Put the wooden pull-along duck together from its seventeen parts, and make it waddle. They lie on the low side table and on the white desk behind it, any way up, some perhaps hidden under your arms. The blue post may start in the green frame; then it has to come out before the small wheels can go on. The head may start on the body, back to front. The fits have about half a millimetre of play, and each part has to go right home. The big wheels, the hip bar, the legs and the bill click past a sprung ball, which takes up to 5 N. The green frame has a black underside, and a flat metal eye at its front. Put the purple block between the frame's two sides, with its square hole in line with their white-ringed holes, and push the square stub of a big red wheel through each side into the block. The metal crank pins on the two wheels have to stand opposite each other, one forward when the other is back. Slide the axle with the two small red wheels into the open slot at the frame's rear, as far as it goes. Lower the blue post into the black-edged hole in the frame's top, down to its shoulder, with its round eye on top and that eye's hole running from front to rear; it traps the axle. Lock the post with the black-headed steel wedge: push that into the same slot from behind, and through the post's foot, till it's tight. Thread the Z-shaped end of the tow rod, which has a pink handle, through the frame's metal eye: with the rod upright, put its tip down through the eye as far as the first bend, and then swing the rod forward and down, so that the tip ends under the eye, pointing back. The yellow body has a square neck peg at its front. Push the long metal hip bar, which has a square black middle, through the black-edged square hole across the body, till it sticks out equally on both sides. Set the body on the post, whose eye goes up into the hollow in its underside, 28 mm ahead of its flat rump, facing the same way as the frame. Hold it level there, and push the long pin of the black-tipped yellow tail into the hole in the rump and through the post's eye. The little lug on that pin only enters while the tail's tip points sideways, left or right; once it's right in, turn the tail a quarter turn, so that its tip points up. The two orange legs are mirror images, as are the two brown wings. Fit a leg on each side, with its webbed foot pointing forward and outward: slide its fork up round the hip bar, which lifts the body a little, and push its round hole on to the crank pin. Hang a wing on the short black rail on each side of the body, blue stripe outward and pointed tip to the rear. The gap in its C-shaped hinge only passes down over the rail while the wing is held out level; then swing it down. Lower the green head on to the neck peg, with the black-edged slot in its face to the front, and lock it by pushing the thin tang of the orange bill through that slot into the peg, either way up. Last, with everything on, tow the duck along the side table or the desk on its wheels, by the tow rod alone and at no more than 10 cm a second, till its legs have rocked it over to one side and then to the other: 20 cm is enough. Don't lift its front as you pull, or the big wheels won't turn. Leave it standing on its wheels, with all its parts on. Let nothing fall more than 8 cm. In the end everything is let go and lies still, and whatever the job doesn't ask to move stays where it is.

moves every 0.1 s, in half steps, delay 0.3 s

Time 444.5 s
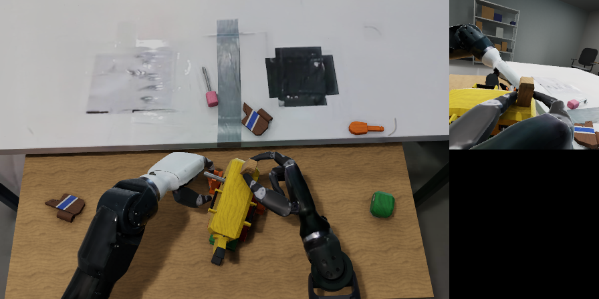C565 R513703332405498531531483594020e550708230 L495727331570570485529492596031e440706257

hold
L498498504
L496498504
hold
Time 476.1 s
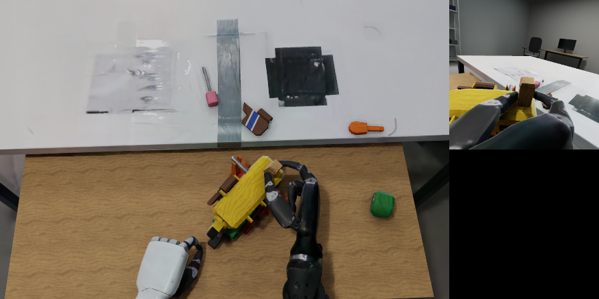C565 R524704332429500571570485570020e547710220 L491734302574550544498436577000e435714206

hold
hold
hold
hold
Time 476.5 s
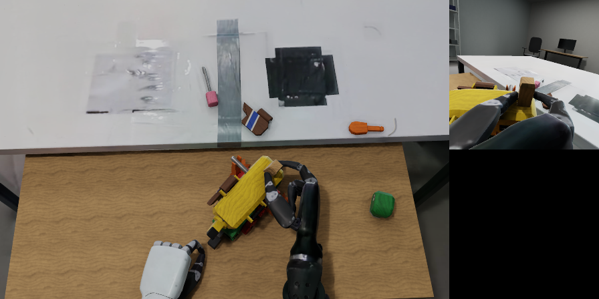C565 R524704332429500571570485570020e547710220 L492735301573550546496436577000e438714203

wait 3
L507498508
L513500515
L511500515
L511496517
L511496517
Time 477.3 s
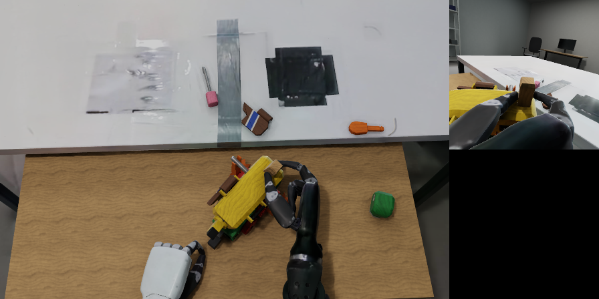C565 R524704332429500571570485570020e547710220 L492736301573550546496436577000e439714203

L509496513
L509498511e518502505
L509498511e518502505
L509498511
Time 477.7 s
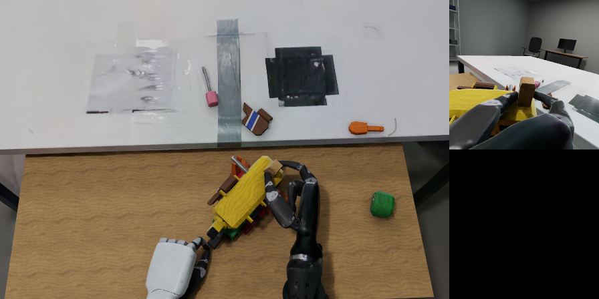C565 R524704332429500571570485570020e547710220 L495736303574550546496436577000e441714205

L511498511
L511498511
L511498513
L507498510
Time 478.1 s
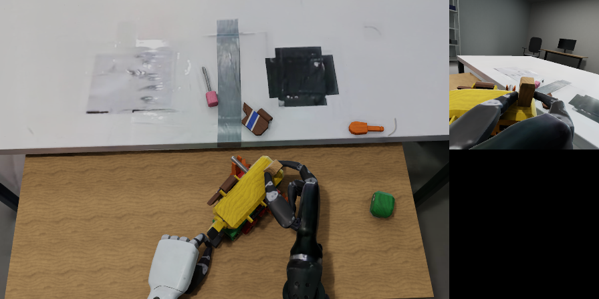C565 R524704332429500571570485570020e547710220 L495736305573550546495436577000e444714206

L504496506
L502498504
L502498504
L502496504
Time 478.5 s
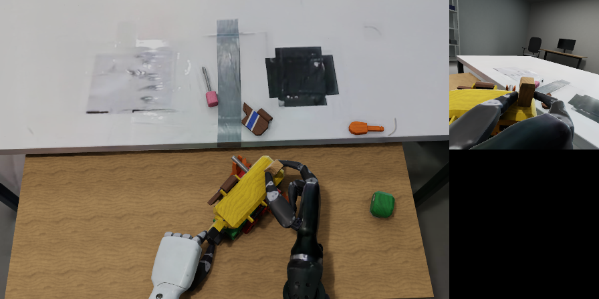C565 R524704332429500571570485570020e547710220 L497736306573550546495436577000e445715207

L502498504
L502498504
L502496504
L500496502
L500498502
hold
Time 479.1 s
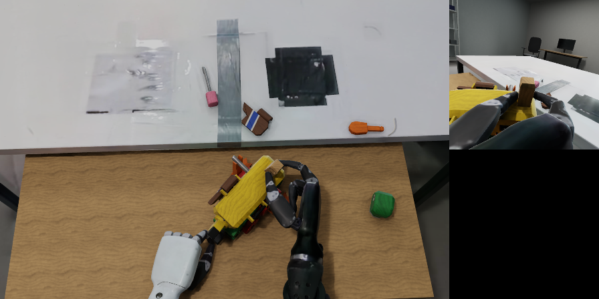C565 R525704332430500571570485570020e547710220 L497736306573551546496436577000e445715207

hold
L489498489
L478498476
L467500468
L463506463
R500500500500502500518 L453492467
